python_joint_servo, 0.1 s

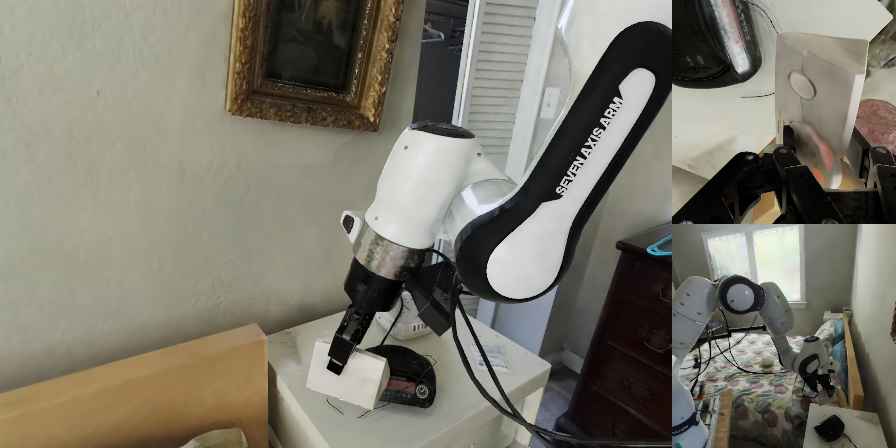R joints 7 39 1 -118 -17 174 17, 643 112 123, 31 3 -95, -13 99 -1, 42. Camera 431 538 492, 45 -83 -33, -88 -48 3
arm.servo_j([0.116, 0.676, 0.024, -2.065, -0.289, 3.036, 0.301])
arm.gripper.move(0.042)

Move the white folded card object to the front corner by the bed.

arm.servo_j([0.131, 0.734, 0.010, -2.101, -0.309, 3.117, 0.296])
arm.gripper.move(0.002)
